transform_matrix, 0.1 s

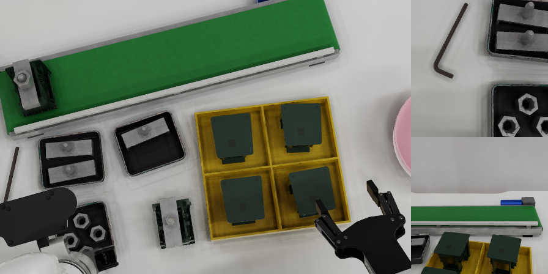R 246 -167 116, 84 11 -53, 13 -99 0, 62. L 260 178 25, 21 1 -98, 4 -100 0, 19. Camera 166 35 950, 23 -5 -97, -22 -97 0
right matrix: 0.525 0.134 0.840 0.246 0.074 -0.991 0.112 -0.167 0.848 0.003 -0.530 0.116; gripper: 0.062
left matrix: 0.977 0.037 0.210 0.260 0.035 -0.999 0.010 0.178 0.210 -0.002 -0.978 0.025; gripper: 0.019

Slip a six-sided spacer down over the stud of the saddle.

right matrix: 0.527 0.134 0.839 0.246 0.074 -0.991 0.112 -0.167 0.847 0.003 -0.532 0.115
left matrix: 0.977 0.040 0.210 0.258 0.038 -0.999 0.014 0.172 0.210 -0.005 -0.978 0.052; gripper: 0.000
